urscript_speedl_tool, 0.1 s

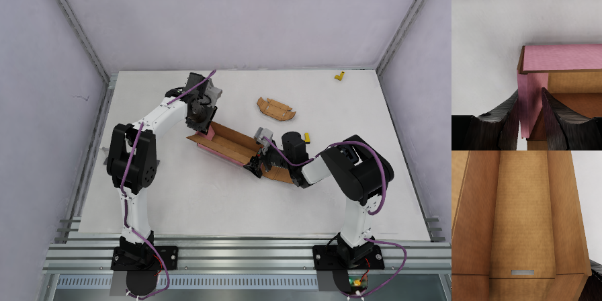R 53 925 504, -83 34 44, 47 -1 88, 78. L -113 884 596, 22 90 37, 88 -2 -48, 22. Camera 946, -3 87 50, 100 4 0

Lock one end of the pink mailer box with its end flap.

speedl(in_tool([0.000, 0.000, 0.000, 0.00, 0.00, 0.00]), a=5) # right
rq_move(41) # right
speedl(in_tool([0.000, 0.000, 0.000, 0.00, 0.00, 0.00]), a=5) # left
rq_move(217) # left
